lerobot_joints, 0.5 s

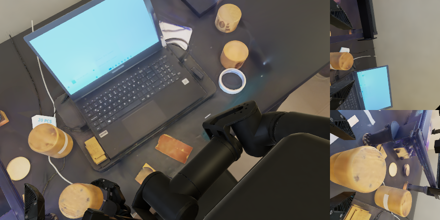R joints -36 -2 89 -104 -64 24 -71, 291 261 66, 68 48 -55, 58 -81 0, 108. L joints 32 17 51 -158 46 54 -24, 374 320 280, 92 -29 -25, -29 -96 2, 108. Camera 171 65 778, 26 -19 -94, -59 -81 0
{"right_j1.pos": -35.9, "right_j2.pos": -1.6, "right_j3.pos": 89.1, "right_j4.pos": -104.4, "right_j5.pos": -64.0, "right_j6.pos": 24.3, "right_j7.pos": -71.1, "right_grip.pos": 100, "left_j1.pos": 31.7, "left_j2.pos": 17.0, "left_j3.pos": 51.4, "left_j4.pos": -157.7, "left_j5.pos": 45.7, "left_j6.pos": 54.4, "left_j7.pos": -24.1, "left_grip.pos": 100}

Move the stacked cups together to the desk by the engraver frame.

{"right_j1.pos": -31.2, "right_j2.pos": -4.1, "right_j3.pos": 85.2, "right_j4.pos": -120.3, "right_j5.pos": -67.0, "right_j6.pos": 34.5, "right_j7.pos": -82.3, "right_grip.pos": 100, "left_j1.pos": 31.7, "left_j2.pos": 17.0, "left_j3.pos": 51.4, "left_j4.pos": -157.7, "left_j5.pos": 45.7, "left_j6.pos": 54.4, "left_j7.pos": -24.1, "left_grip.pos": 100}
